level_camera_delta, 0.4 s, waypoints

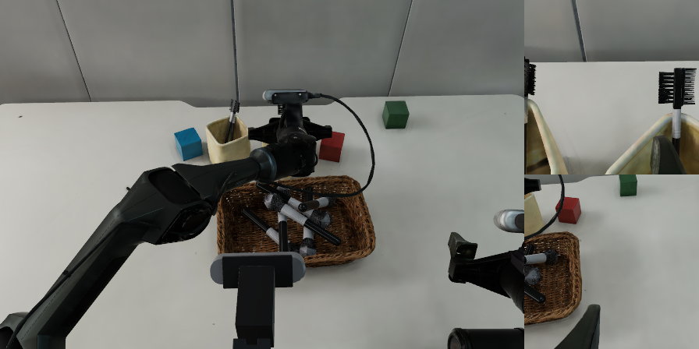R 310 546 356, 2 51 86, 100 5 -5, 101. L 51 704 762, -5 49 87, 100 2 5, 32. Camera 834, 0 75 66, 100 0 0

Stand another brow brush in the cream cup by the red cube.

R500500500500500500500 L494465466496506502499
